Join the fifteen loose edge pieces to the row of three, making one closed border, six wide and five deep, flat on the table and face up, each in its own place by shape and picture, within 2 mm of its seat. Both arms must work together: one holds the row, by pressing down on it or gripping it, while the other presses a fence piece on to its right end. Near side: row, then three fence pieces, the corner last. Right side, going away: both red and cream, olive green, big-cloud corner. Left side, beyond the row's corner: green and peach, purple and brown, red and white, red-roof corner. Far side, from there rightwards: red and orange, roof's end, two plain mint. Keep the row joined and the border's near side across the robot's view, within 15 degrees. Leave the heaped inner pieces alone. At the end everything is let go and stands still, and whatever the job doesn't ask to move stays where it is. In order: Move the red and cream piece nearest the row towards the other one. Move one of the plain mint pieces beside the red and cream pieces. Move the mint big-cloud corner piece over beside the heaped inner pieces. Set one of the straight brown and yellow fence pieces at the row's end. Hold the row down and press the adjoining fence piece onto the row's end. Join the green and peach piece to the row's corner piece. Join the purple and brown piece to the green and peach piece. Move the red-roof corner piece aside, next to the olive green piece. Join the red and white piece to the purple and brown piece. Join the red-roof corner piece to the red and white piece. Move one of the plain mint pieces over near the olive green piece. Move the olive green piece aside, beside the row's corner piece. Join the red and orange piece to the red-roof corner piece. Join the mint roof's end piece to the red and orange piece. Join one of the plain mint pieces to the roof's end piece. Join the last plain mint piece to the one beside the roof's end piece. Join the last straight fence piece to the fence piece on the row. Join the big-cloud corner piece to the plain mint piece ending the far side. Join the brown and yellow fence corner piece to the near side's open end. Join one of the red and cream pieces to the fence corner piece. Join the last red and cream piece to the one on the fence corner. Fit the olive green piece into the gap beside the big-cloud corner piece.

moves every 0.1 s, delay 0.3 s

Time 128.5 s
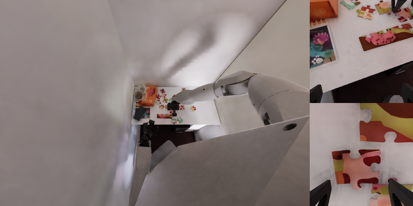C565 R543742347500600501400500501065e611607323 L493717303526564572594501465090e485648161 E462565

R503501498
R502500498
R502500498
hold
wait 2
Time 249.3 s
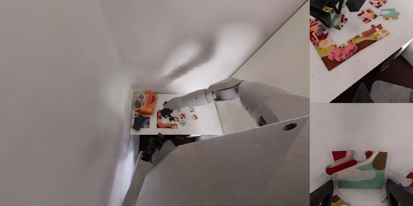C564 R526745335501600501411502455057e600615319 L509713277548562562578501438000e462641144 E462565

R499500498500500500492
R499500497500500501492
R499500498500500501495
R499500498500500500495
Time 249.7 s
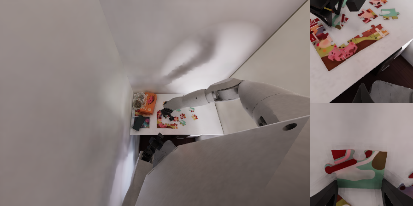C564 R526745336502600501411502455049e600615319 L509713277548562562578501438000e462641144 E462565

R499500498499500500506
R499500498
R499494501
R499488504
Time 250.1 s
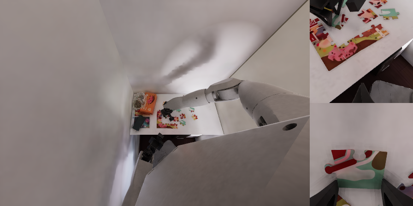C564 R526745336502600502411502455049e601615319 L509713277548562562578501438000e462641144 E462565

R492474514500507500500
R485463523501514500500
R477470535502514501500
R473484537502512502500
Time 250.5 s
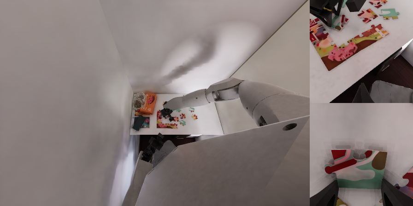C564 R525743334503600499410502457049e600615319 L509713277548562562578501438000e462641144 E462565

R478494530501510500500
R483496514500506500500
R488503509500506500500
R490508511500508500500
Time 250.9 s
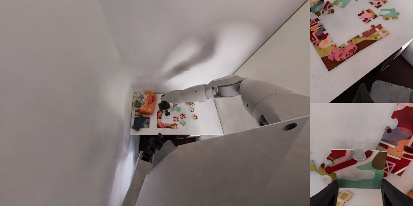C564 R517735349501600501403502475049e598614321 L509713277548562562578501438000e462641144 E462565

R492509513500509500500
R490506509500507500500
R493502505500504500500
R495502503500504500500
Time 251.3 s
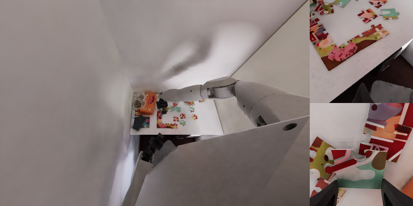C564 R514738352501600501401502485049e592616321 L509713277548562562578501438000e462641144 E462565

R496502505500506500500
R497503507500507500500
R496503505500506500500
R495503504500506500500
